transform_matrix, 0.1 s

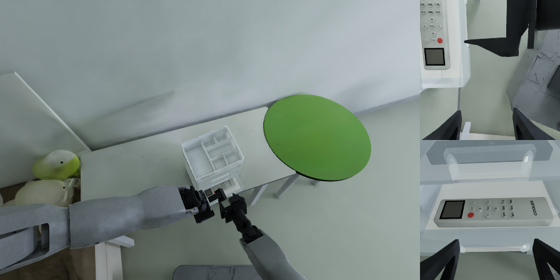R 437 -21 50, 82 38 -42, 40 -91 -3, 71. L 370 75 135, 10 -24 -97, -91 -41 1, 52. Base. Camera 159 61 998, 53 -1 -85, 0 -100 1
right matrix: 0.400 0.403 0.823 0.437 0.142 -0.914 0.379 -0.021 0.906 -0.035 -0.423 0.050; gripper: 0.071
left matrix: 0.396 -0.913 0.096 0.370 -0.882 -0.408 -0.235 0.075 0.254 0.008 -0.967 0.135; gripper: 0.052
base: 0.000 0.000 0.000

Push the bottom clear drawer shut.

right matrix: 0.394 0.402 0.826 0.452 0.140 -0.915 0.379 -0.016 0.908 -0.034 -0.417 0.055
left matrix: 0.409 -0.907 0.105 0.367 -0.881 -0.422 -0.216 0.102 0.240 -0.004 -0.971 0.135
base: 0.000 0.000 0.001
